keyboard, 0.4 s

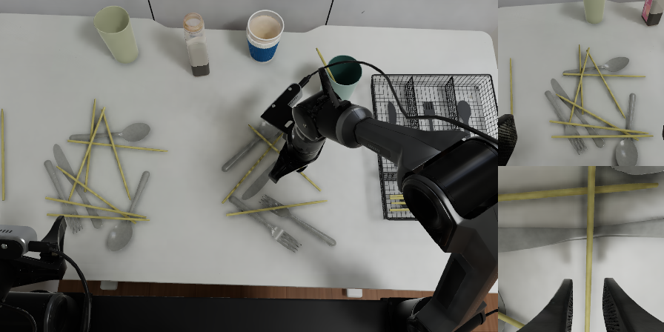R 111 803 297, -3 100 2, 69 0 72, 20. L -297 578 119, 1 56 83, 100 4 -3, 100. Camera 845, 2 94 33, 100 -2 0

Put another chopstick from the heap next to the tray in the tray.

R> f16
